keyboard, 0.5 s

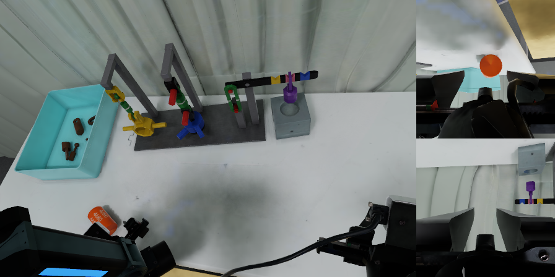R 145 459 103, 25 47 85, -96 0 28, 29. L -424 659 140, -63 51 58, -66 3 -75, 70. Camera 705, -22 84 50, 97 26 0

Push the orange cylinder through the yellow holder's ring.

L> f1 s1
